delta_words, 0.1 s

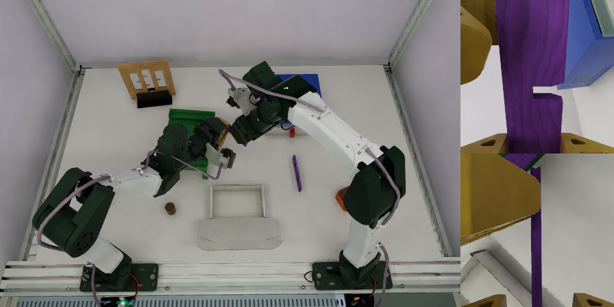R 27 762 496, -41 90 17, 72 21 66, 30. L -23 782 526, 72 21 67, -15 98 -14, 23. Camera 954, -1 87 50, 100 1 0

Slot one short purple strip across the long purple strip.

R left 4 down 5 away 1 tipaway 1 tipleft 1 open 1 L right 0 tipaway 0 close 5
